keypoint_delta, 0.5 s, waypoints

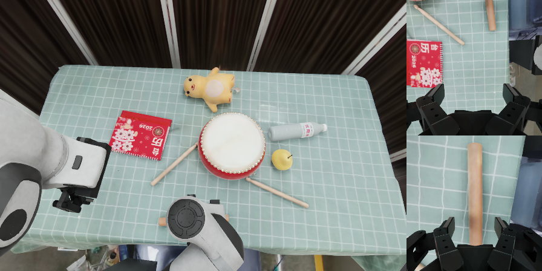R -28 753 8, 0 100 0, 3 0 -100, 60. L -246 510 91, -1 100 0, -13 0 -99, 85. Camera 827, 1 93 37, 100 -1 0

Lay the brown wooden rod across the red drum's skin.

R502537499501501502502500494
